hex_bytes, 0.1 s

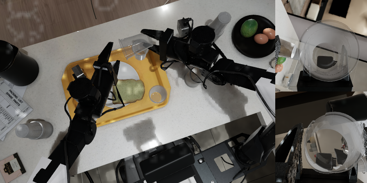R 25 597 266, -88 23 41, 12 96 -26, 55. L -70 597 219, 29 23 93, -12 -95 28, 90. Camera 865, 0 99 17, 100 0 0

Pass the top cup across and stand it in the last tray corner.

8017FA80080080080078B8087FD7FB800800800191
